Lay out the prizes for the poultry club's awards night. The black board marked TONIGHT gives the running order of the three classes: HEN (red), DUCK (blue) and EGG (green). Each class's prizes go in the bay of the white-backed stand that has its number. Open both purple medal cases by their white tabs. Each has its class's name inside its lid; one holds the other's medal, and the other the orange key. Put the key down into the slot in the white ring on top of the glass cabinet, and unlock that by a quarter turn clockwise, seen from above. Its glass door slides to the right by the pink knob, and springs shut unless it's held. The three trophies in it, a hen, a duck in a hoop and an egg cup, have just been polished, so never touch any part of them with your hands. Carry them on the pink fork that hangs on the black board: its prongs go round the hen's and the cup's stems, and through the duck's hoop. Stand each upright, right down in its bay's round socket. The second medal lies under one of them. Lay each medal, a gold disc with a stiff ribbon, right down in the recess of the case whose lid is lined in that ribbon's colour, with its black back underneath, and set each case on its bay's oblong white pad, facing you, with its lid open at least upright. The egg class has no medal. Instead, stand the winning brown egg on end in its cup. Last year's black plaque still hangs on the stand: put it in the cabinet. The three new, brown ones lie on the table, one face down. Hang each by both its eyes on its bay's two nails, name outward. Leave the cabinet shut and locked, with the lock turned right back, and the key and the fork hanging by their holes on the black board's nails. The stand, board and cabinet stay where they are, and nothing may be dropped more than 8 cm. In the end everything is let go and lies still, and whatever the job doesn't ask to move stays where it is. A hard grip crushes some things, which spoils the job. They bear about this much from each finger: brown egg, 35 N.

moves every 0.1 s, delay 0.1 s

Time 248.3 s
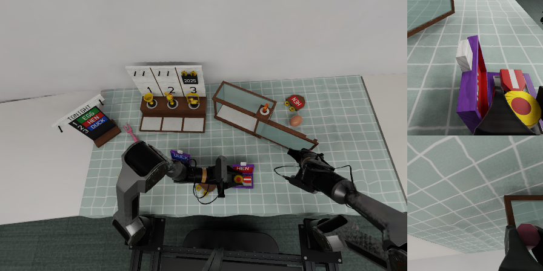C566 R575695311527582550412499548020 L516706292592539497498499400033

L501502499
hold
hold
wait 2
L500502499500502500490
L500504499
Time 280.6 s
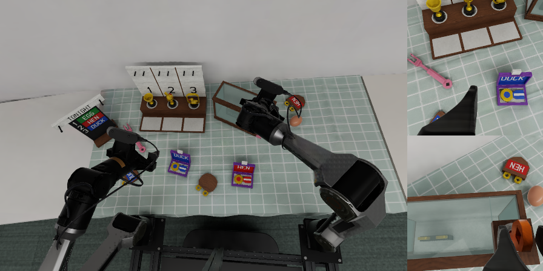C566 R538668346536577553584499445035 L440655306518579559595502468076

R499498502
R499498502
R499498502
R499498502
R499498502
R499498502
R499498502
R499498502
R499498501
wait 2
R500499501500500500465
R500499501500500500465
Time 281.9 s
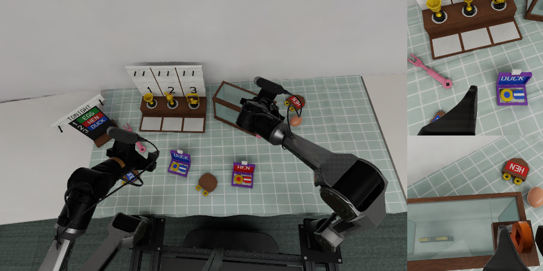C566 R538668346536577553584499445027 L440655306518579559595502468076

R500500500500500500481
R500501500500500500493
R500501500500500500493
R500501500500500500494
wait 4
R500501500500491500494
R499501500500481499494
R499501500500474499494
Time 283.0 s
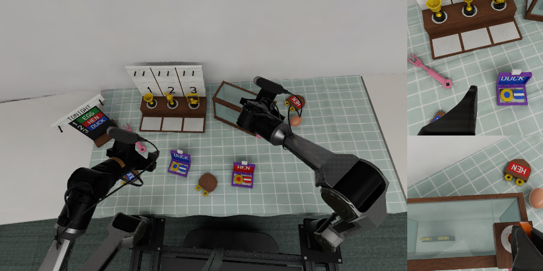C566 R538668347533577555586500449007 L440655306518579559595502468076

R499501500500471499494
R499501500500470499494
R499501500500470499494
R499501500500471499494
R499501499500471499494
